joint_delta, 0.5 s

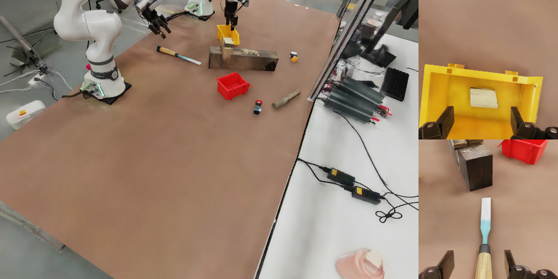R joints 132 7 -32 -143 -57 127 139, 65 -79 134, 71 8 -70, 11 -99 1, 62. L joints -2 -2 -38 -154 8 151 -97, 325 277 103, 5 7 -100, 78 -63 0, 68. Camera 848 -1162 870, -23 56 -80, 89 45 6

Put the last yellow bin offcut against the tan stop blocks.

R500500500500500500500501 L503551509501584535419499
